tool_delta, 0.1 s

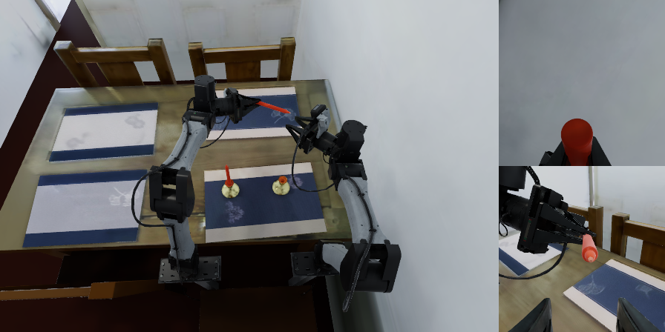R 134 655 508, -75 8 66, 67 5 74, 42. L 22 677 612, 94 16 30, 0 -87 49, 11. Camera 1004, 0 88 48, 100 0 0

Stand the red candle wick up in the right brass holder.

R510497498499504497499 L502496498500498499489
